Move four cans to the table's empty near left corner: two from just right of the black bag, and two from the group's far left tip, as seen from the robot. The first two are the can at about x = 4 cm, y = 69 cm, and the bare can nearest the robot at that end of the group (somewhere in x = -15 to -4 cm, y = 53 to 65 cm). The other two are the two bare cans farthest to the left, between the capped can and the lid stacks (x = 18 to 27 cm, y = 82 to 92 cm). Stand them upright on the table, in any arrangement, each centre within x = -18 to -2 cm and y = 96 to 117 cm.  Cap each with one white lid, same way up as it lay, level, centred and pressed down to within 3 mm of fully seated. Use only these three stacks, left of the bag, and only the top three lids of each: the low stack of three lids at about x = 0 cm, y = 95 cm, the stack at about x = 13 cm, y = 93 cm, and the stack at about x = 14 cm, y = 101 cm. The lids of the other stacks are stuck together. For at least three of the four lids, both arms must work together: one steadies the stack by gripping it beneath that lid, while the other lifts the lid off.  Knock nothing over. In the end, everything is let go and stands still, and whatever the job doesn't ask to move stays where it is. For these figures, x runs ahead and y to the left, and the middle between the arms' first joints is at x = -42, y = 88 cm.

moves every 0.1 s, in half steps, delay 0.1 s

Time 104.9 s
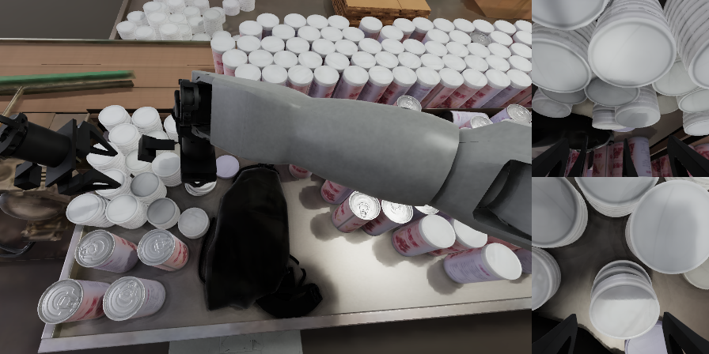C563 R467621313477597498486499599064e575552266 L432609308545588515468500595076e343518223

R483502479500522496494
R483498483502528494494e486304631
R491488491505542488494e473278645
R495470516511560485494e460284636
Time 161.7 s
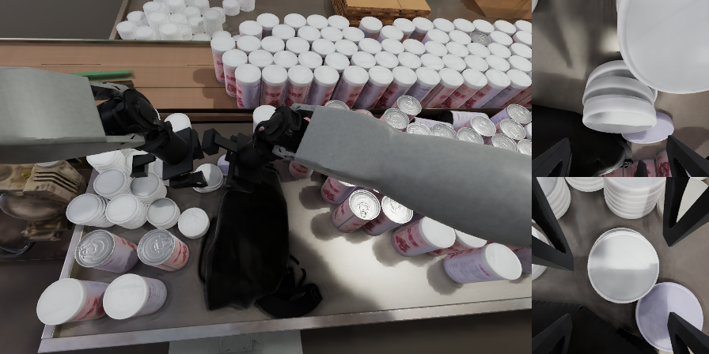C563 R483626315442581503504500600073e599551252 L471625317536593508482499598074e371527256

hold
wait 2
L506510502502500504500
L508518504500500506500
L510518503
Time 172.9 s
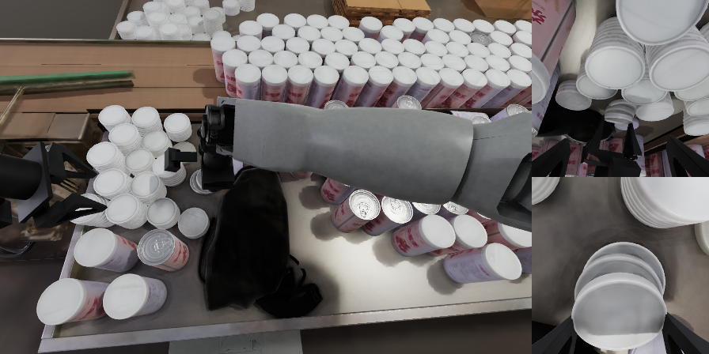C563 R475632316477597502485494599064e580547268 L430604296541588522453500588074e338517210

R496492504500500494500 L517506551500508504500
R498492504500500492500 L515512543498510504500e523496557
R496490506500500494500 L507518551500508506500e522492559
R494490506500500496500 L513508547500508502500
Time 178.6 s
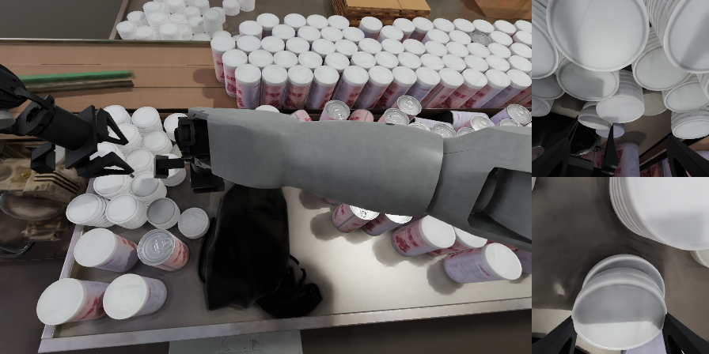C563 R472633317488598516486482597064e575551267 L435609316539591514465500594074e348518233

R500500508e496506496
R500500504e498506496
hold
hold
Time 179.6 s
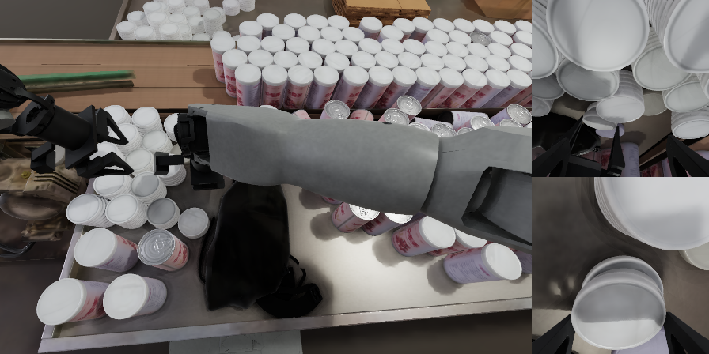C563 R472633319489598517486481597070e574552266 L435609316539591514465500594074e348518233

hold
hold
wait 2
R500500500500500500507
R500500500500502500507
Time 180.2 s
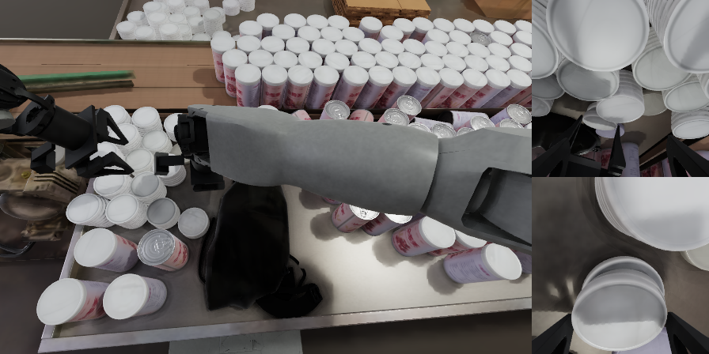C563 R472633319489598517486481597072e574552266 L435609316539591514465500594074e348518233

R500500500500500500505
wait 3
R502494504
R504488506
R504470504
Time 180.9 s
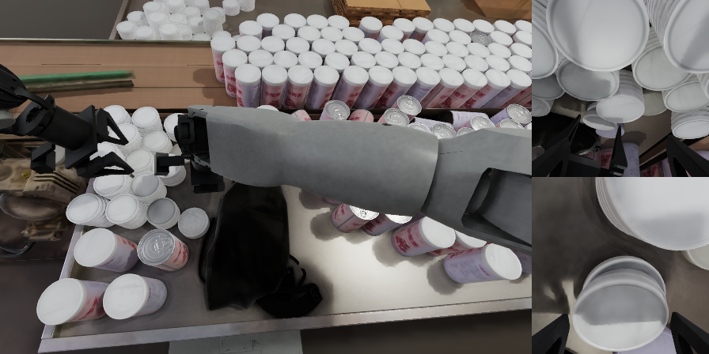C563 R472633318489598517486482597077e574552266 L435609316539591514465500594074e348518233

R502454504
R497434510498500506496
R489422513495498514500
R479440515493496524500
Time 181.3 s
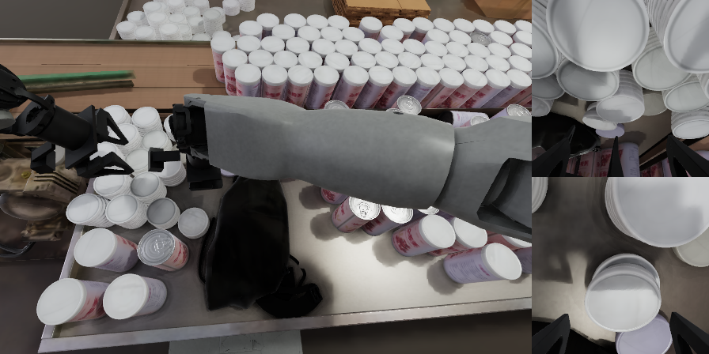C563 R471625317486598514485484598075e576549268 L435609316539591514465500594074e348518233

R473466512488494529500
R472492504484492531500
R474508496482492529500
R472510494482492529500
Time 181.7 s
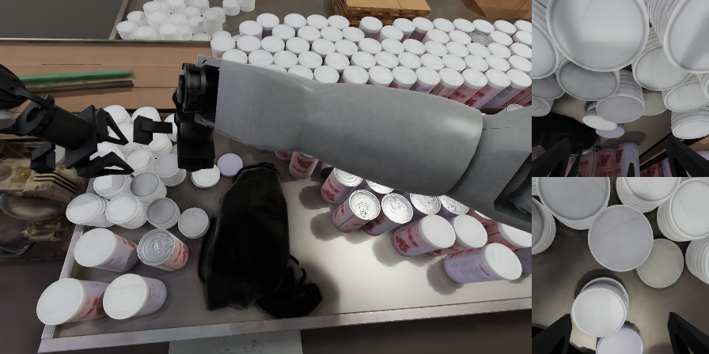C563 R463615321465593506483487598074e578549267 L435609316539591514465500594074e348518233

R468504498484492531500
R466498504484492531500
R464496502484492531500
R460498500484492531500
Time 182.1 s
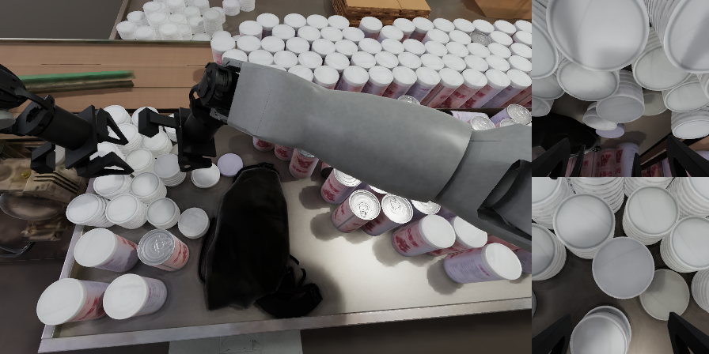C563 R458615321446584493479495598074e576553264 L435609316539591514465500594074e348518233

R462502498484492529500
R474518496489494517500
R484524495493496510500e477522489
R490520497498498506500e483520489
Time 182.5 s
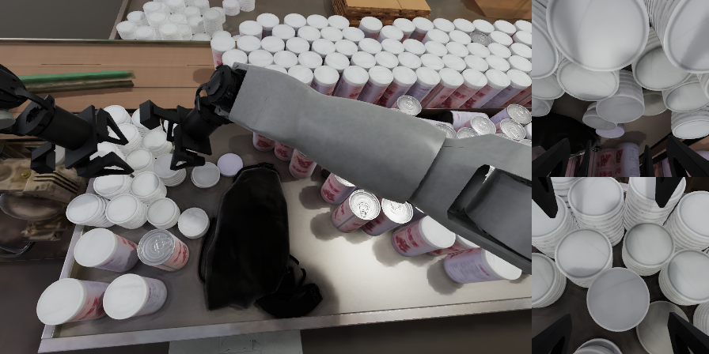C563 R453616322433573484475499597074e572557263 L435609316539591514465500594074e348518233

R492516496
R496514496
R496514498
R496514500
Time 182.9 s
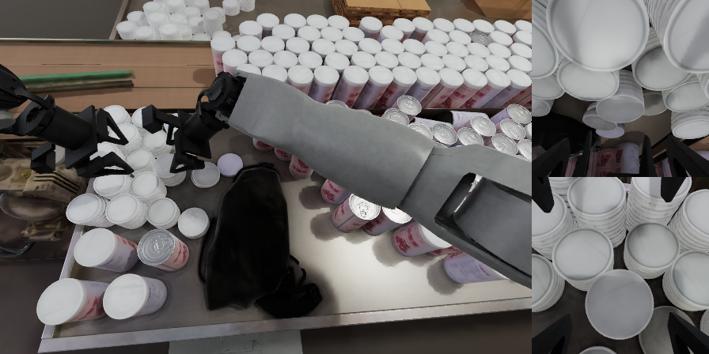C563 R452619322432571483475500597074e570559262 L435609316539591514465500594074e348518233

R496518498
R496514496
R498508496
hold
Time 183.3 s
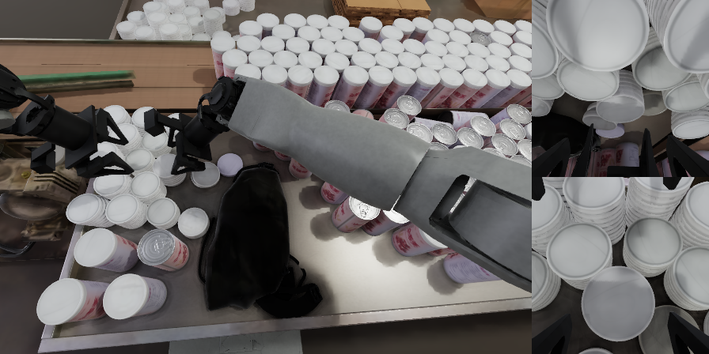C563 R452621322432571483475500597074e569560261 L435609316539591514465500594074e348518233

hold
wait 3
R496508500 L516508507
R496516500 L531516512
R496518498 L547522517
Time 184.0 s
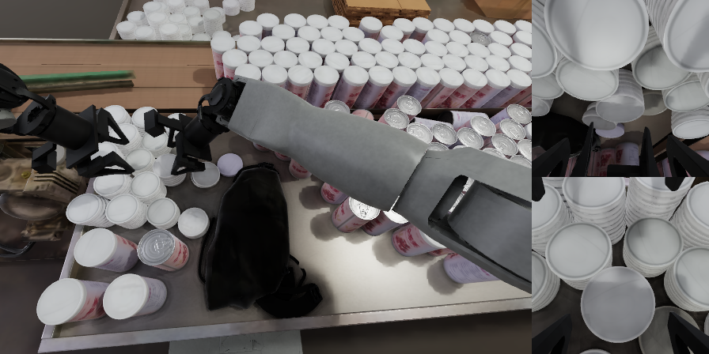C563 R452622322432571483475499597074e569560261 L436609317539591514465500594074e349518234

R498514496 L551522513
R500510498 L544520509
R500506500 L528514508
R500506502 L519510509
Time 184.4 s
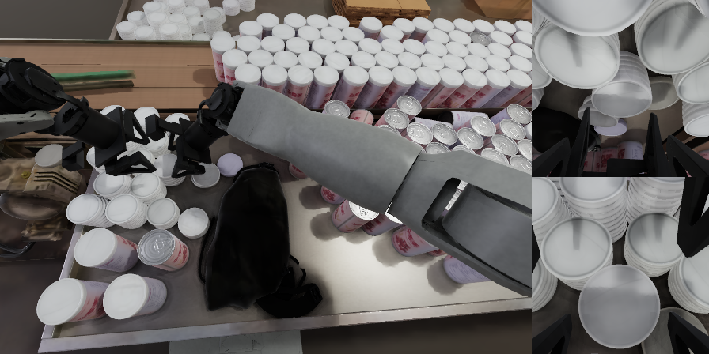C563 R451624321432571483475499597074e568561261 L445613319540591514467500594074e354522239

R500508500 L513510509
R500510498 L512512507
R500510498 L514510503
R500510498 L510512503e509498513
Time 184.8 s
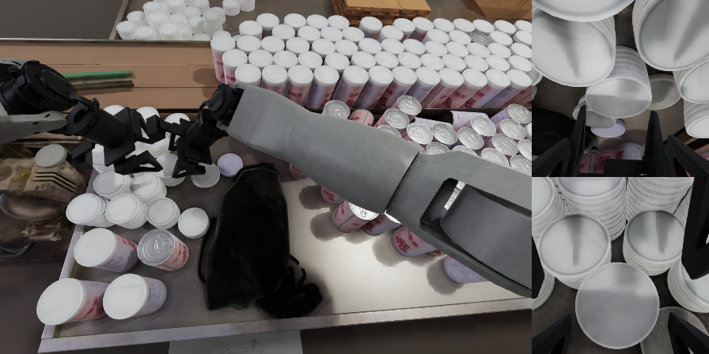C563 R451625322432571483475499597074e567561261 L447614321539591514466500594074e356523241

R498510500 L504514502e507498510
R498508500 L500518502
R500506498 L502508504
L504502504
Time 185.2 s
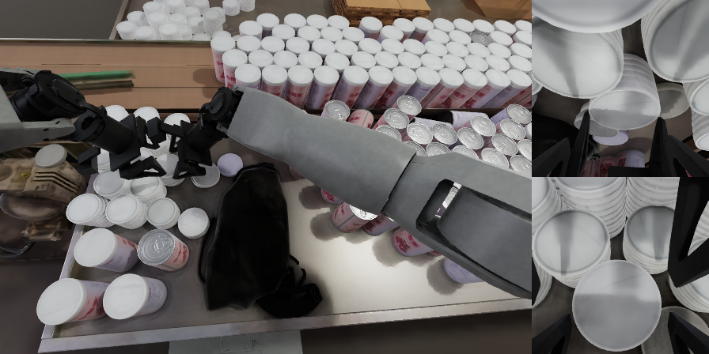C563 R451627322432571483475499597074e567561261 L448618320539591513466501594074e357524242

hold
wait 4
R502504500 L500504502
R502508500 L500508506
R502510500 L500510504
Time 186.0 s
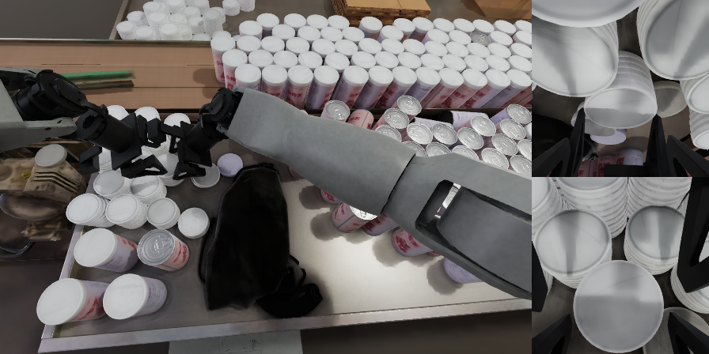C563 R451627321432571483475499597074e567561260 L448618321539591514466501594074e357524243

R500512500 L500510500
R498512498 L500510498
R496512500 L500512496
R498508500 L500510496
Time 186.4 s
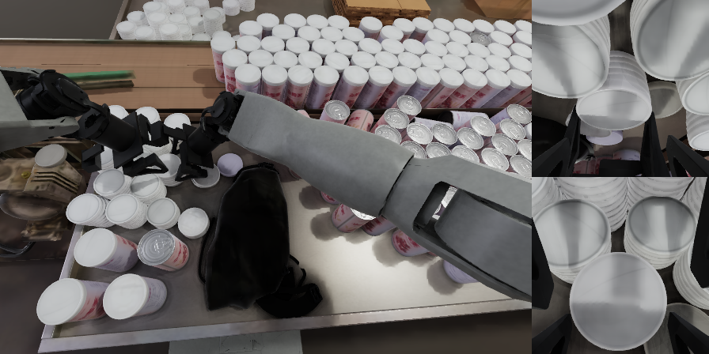C563 R452629322432571483475499597074e566562260 L448619322539591514465500594074e358524243

L500506496
hold
hold
R498498500498500500495
R498498500498500500495
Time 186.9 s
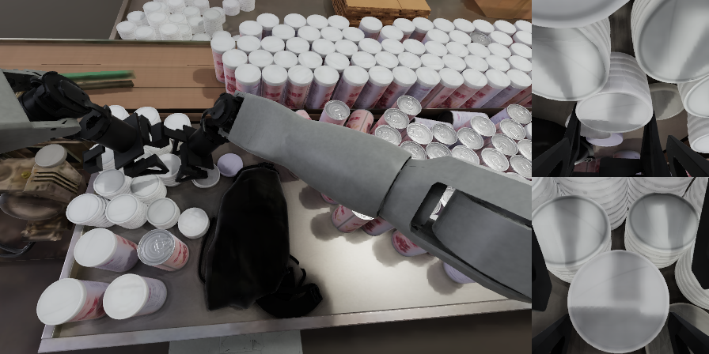C563 R452630322432571483475499597072e566562260 L448620322539591514465500594074e358525243

R498498500500500500495
R500498500500500500495
R502498500500500500495
R502500500500500500495
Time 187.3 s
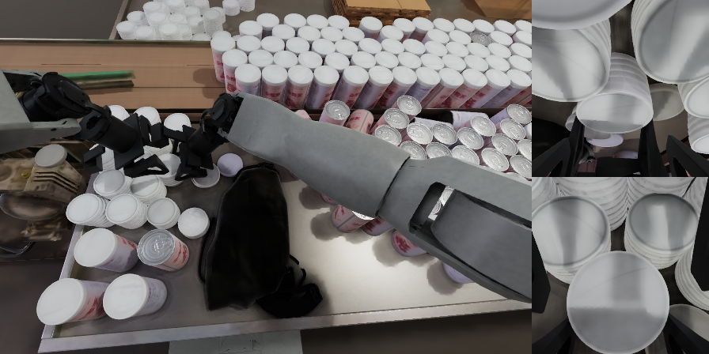C563 R451630322432571483475500597064e565562260 L448620322539591514465500594074e358525243

R502500502500500500495
R502500500500500500495
R500500500500500500495
R500500500500500500495
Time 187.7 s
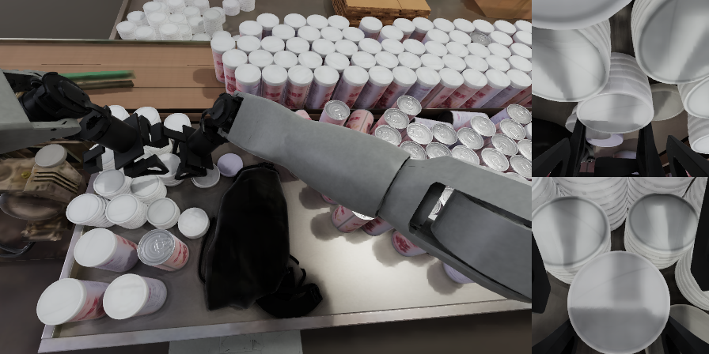C563 R451630322432571483475500597061e565562260 L448620322539591514465500594074e358525243

R500500500500500500508
hold
hold
hold
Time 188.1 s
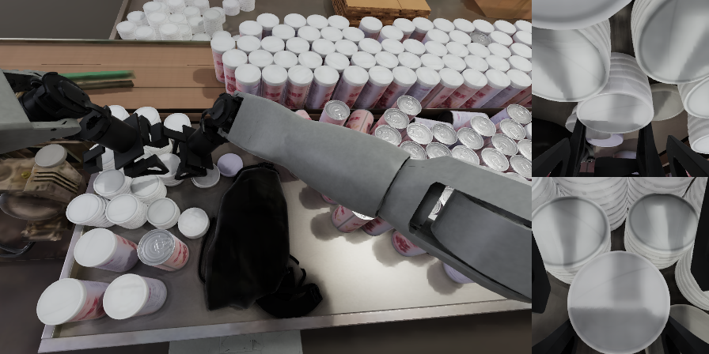C563 R451630322432571483475500597061e565562260 L448620322539591514465500594074e358525243

hold
L500504500
L500512498
L502514498
L504514498
L504514498
L502510498
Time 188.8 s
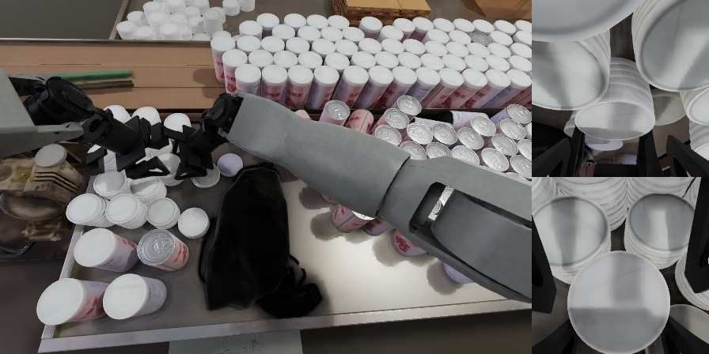C563 R451630322432571483475500597061e565562260 L448622322539591514465500594074e359526243

L500506498
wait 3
L502506500
L502512498
L500514496
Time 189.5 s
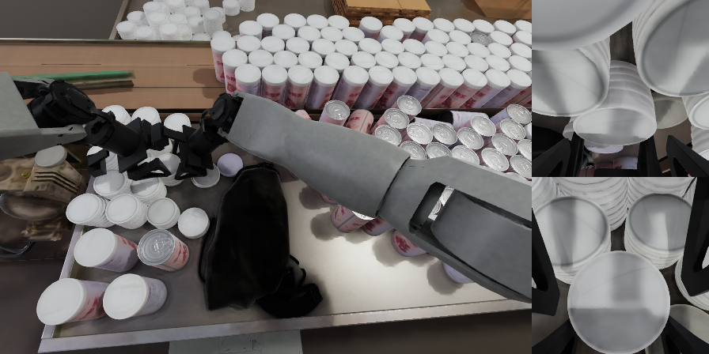C563 R451630322432571483475500597061e565562260 L448623322539591515465500594074e359526244

L500516494
L500516496
L500514498
L502508498
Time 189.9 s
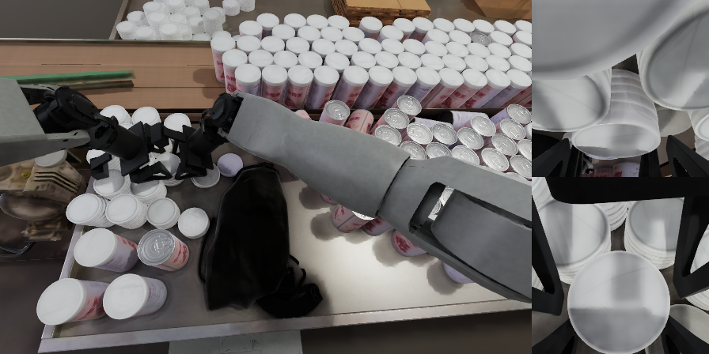C563 R451630322432571483475500597061e565562260 L448626322539591514465500594074e360527244

L500504498
L500502500500500500495
L500500500500500500495
L500500500500500502494
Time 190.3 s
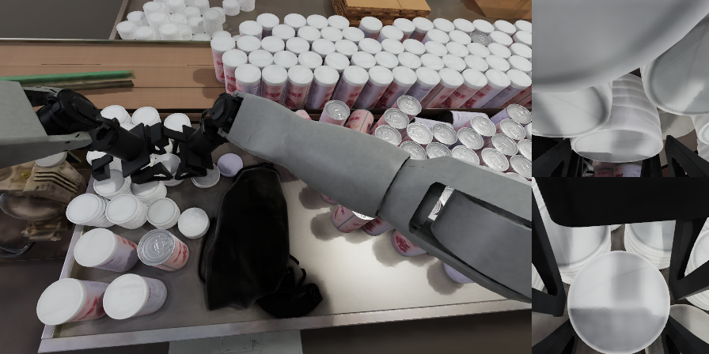C563 R451630322432571483475500597061e565562260 L449627321539591514465500594071e360528244

L500500498500500500494
L500500500500500500494
L498500500500500500494
L500500500500500500494
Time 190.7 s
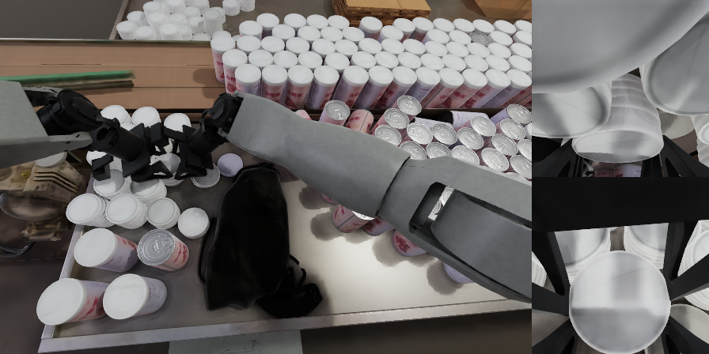C563 R451630322432571483475499597061e565562260 L449627322539591515465500594064e360528244

L500500498500500500495
L498500500500500500495
L498500500500500500507
hold
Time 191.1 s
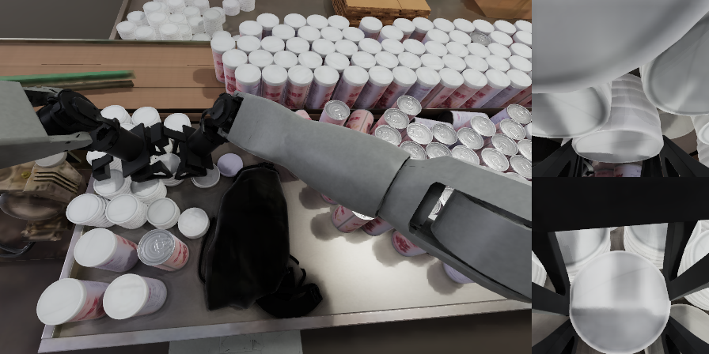C563 R451630322432571483475499597061e565562260 L449627322539591515465500594063e360528244

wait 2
L498494502
L494488502
L494476502
L494464500
L490442501
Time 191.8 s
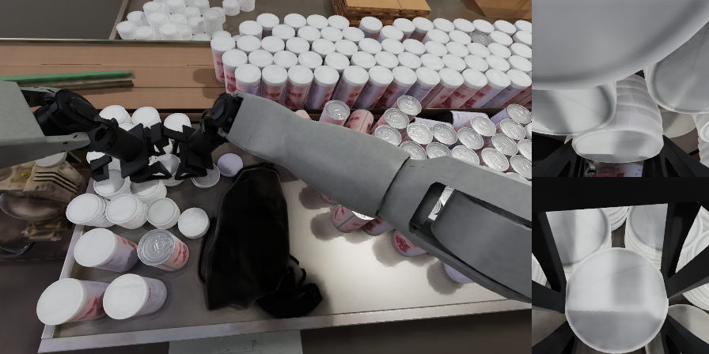C563 R452630321432571482475500597061e565562260 L448625321539591514466500594063e359527243

L486428499
L486442503
L489444491502496500500
L492440473500494500500
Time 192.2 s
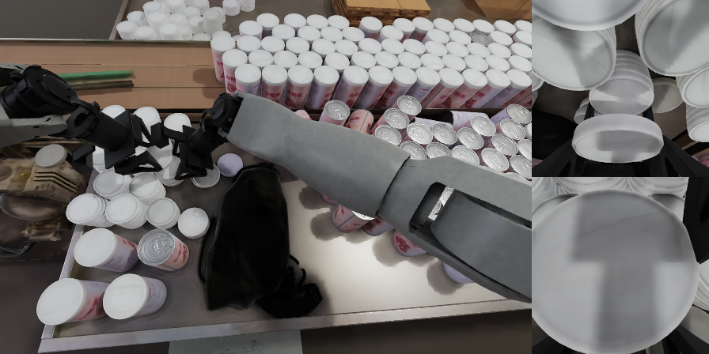C563 R452630321432571482475500597061e565562260 L446614320539591515466499594063e355522241

L498434462498494498500
L499456454500490500500
L506476440500488500500
L516484427500488500500
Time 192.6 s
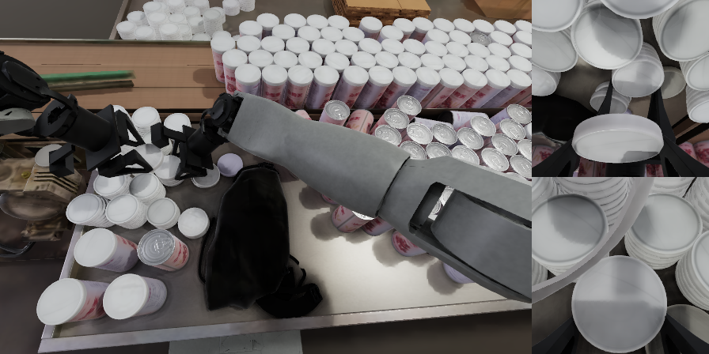C563 R452630321432571482475500597061e565562260 L446604313538591517460499592063e350519235

R500500500500500500514 L519496417498488500500
R500500500500500500512 L517502415496488500500
R500500502500500500508 L517500417496488500500
L517494423498488500500
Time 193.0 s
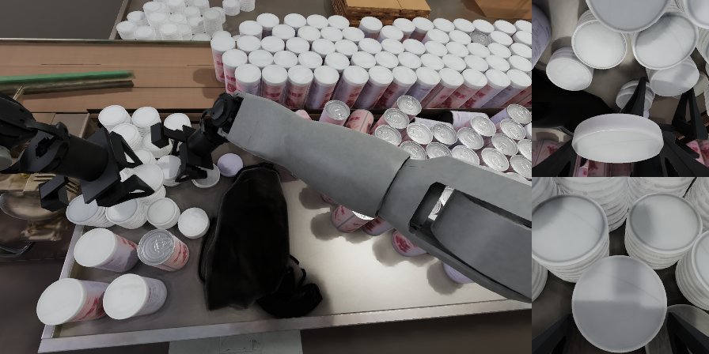C563 R452630321432571482475500597072e565562260 L450603298536591520452499588063e346520227

L521494423498488498500
L519494421498488498500
R502494502 L517498419496488500500
R502490502 L519498419496488500500
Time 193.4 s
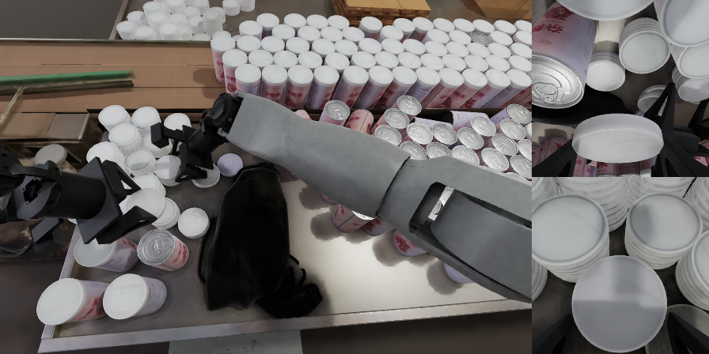C563 R452630321432571482475500597073e565562260 L454601284535591524444499583063e344523221

R504490504 L518496429498488500500
R502476502 L513512445498492498500
R504462502 L508528462
R510438505 L501534486
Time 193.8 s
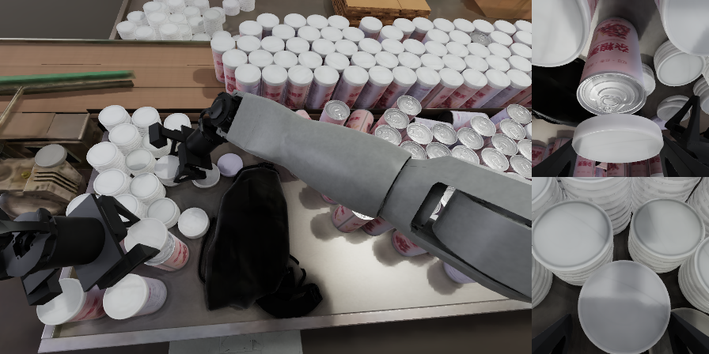C563 R451629320432571481474501597073e566562260 L457602272533591525439500579063e343526216

R513424509 L500534496
R513446509 L502522502
R532456504 L504508502
R548458495
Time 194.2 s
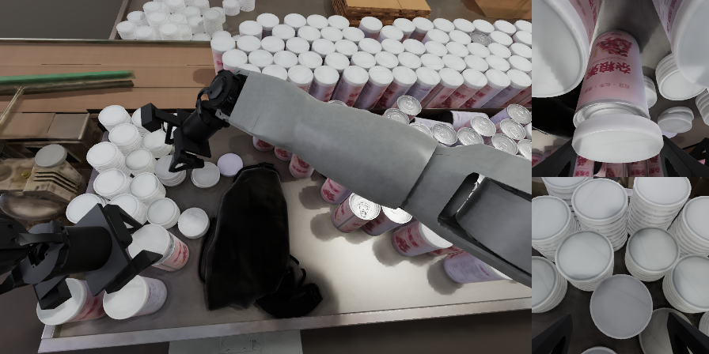C563 R452616321431571482474499597073e572558261 L456607272532591526438500579063e343528215

R563456490
R562464496
R552468499
R542476495e537496484
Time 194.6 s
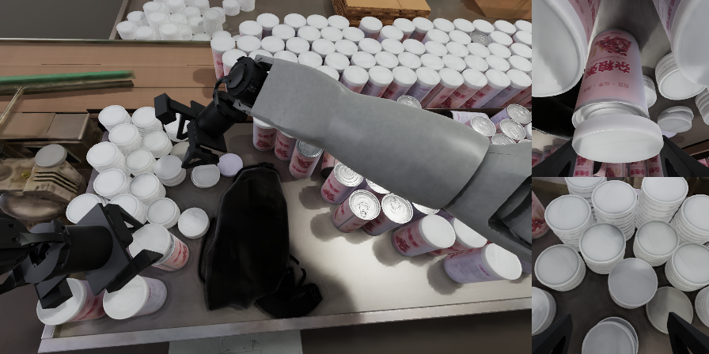C563 R462609319432571482474500597073e581555260 L456607272532591526438500579063e343528215

R532480494e527498486
R524484497
R516498493
R516500493
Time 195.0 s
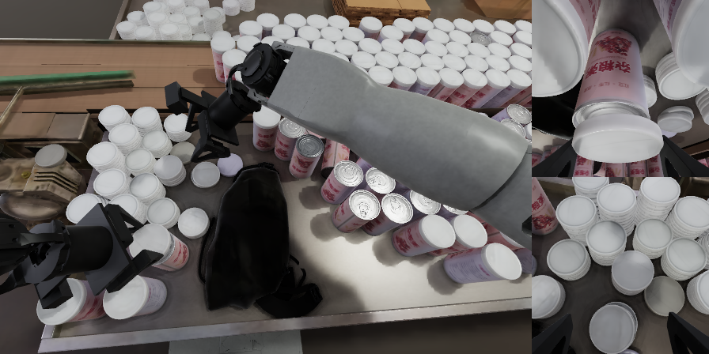C563 R467603320431571483474499597073e587554258 L456607272533591526438500579063e343528215

R514496495
R516494495
R518496497
R516494495
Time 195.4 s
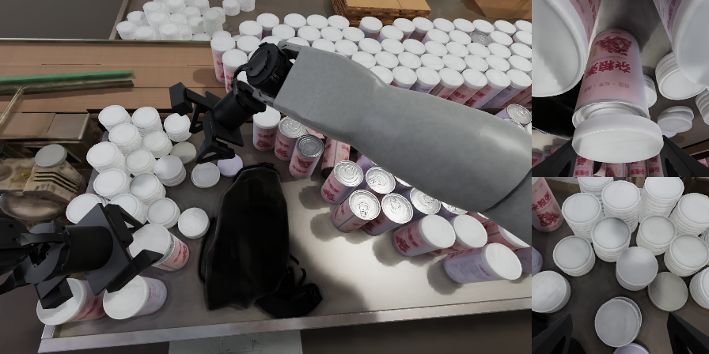C563 R470603319432571482474499597073e589553258 L456607272533591526438500579063e343528215

R516494497
R510496497
R506500498
hold
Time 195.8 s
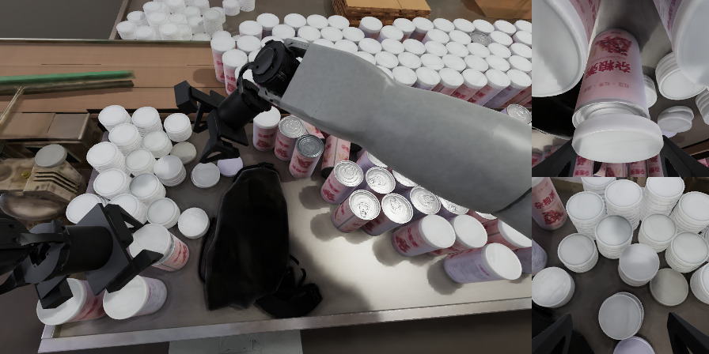C563 R472601318432571482474499597073e591553257 L456607272533591526438500579063e343528215

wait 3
L506508498
L510514497
L512514495
L508514496
L502514500
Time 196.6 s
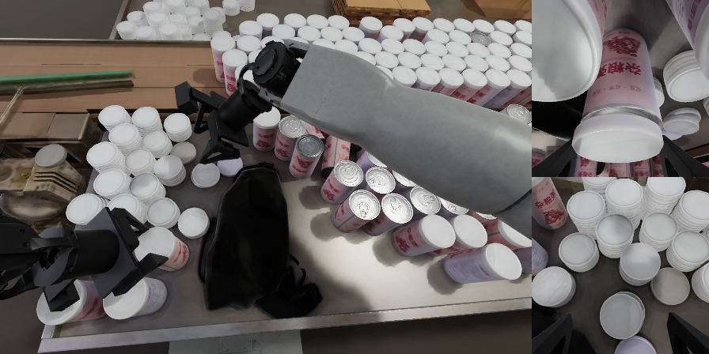C563 R472602318432571482474500597073e591553257 L458609271534591525439501579063e344529216

L500514502
L500516498
L498516496
L498514496
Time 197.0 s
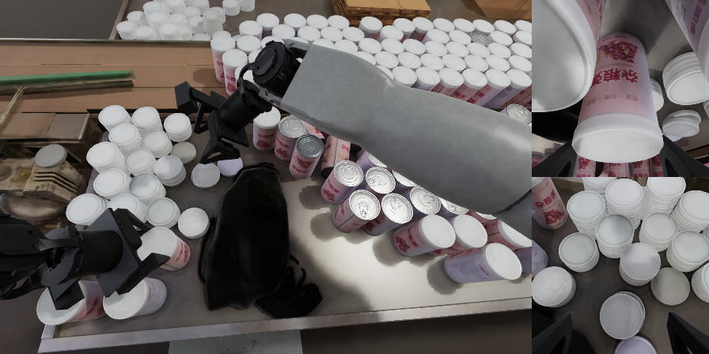C563 R472602318432571482474500597073e591553257 L458611271533591526438500579063e345530216

L498508498
L498506498e502510494
L498506498e502510494
L498510492
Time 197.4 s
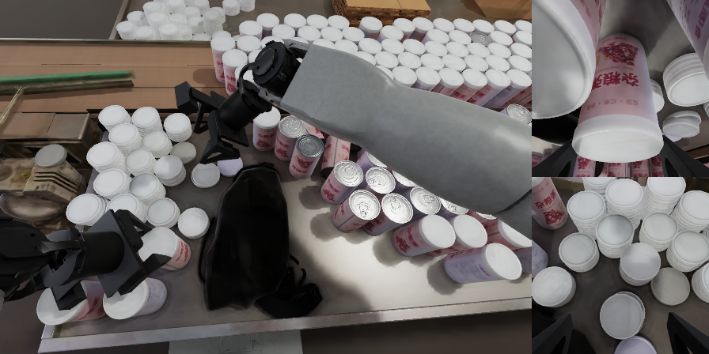C563 R472602318432571482474500597073e591553257 L459611271534590527438500579063e345531216

L496506498
L496506498
L498504498
L498504498
L498504498500498502514
L496504498500498502512
